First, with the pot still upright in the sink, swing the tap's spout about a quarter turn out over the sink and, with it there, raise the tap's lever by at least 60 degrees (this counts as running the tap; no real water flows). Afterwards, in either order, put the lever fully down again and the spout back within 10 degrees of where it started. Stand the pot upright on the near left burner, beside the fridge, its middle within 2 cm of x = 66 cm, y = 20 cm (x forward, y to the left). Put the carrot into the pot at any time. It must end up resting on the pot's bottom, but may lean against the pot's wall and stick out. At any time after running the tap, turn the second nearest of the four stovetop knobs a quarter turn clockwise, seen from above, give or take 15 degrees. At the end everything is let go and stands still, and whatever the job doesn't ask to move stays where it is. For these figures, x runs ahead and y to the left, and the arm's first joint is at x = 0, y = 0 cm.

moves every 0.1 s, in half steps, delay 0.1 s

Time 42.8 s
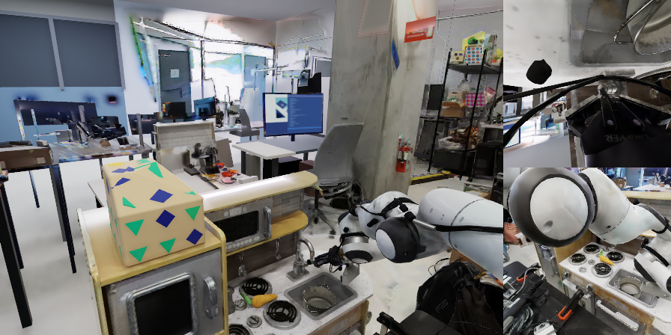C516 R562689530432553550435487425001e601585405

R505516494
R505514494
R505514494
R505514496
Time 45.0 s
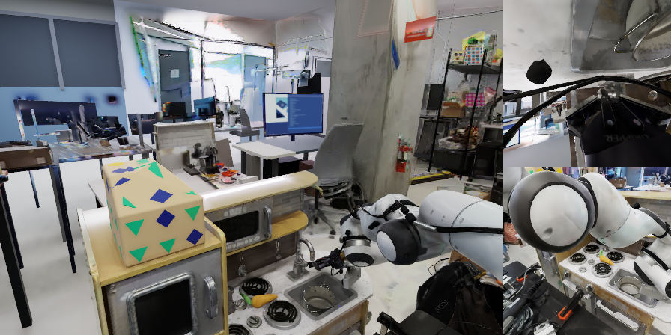C516 R563692529431552550435487425001e602587404

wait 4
R498502501
R498504501
R500504500
R500506500
R499506498
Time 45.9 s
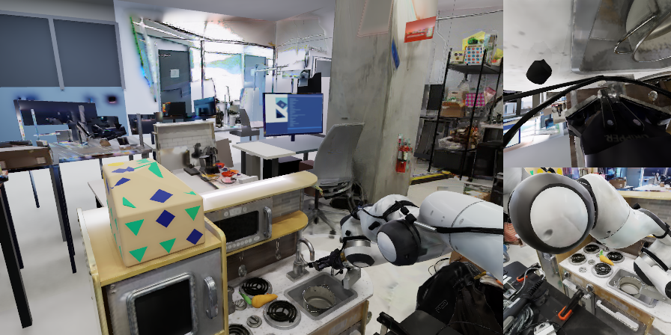C516 R563692529431552550435487425001e602587404

R499508498
R499508498
R502506499
hold
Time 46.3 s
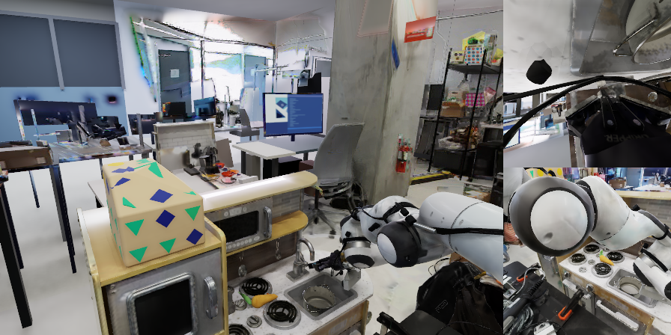C516 R563693529431552550435487425001e602588404

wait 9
R504492499
R507486496
R504480499
R502476499
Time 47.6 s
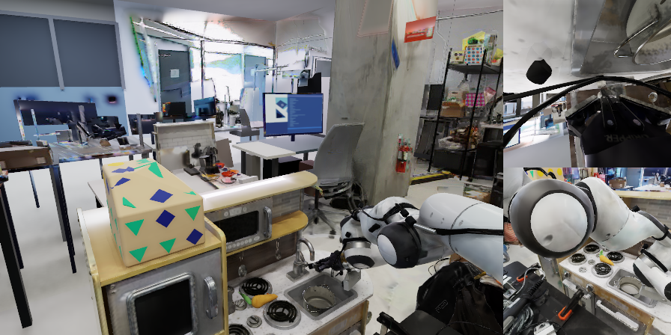C516 R563693529431552550435487425001e602589404

R499470503
R496468501
R492468502
R490470501
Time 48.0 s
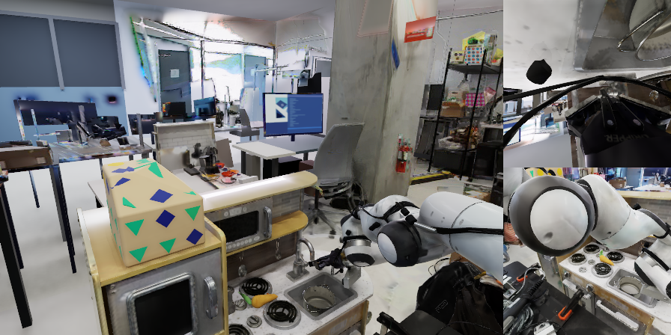C516 R563690531431551551435488425001e602588404

R490482495
R491492490495498497500
R492500488495498497500
R494504487495498497500
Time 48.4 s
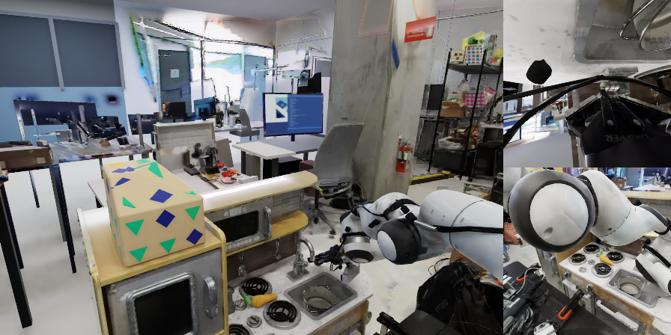C516 R562688532431551552435488425001e602586405

R495504489495498497500
R495504489495498497500
R495504489494498495500
R495504489494498495500
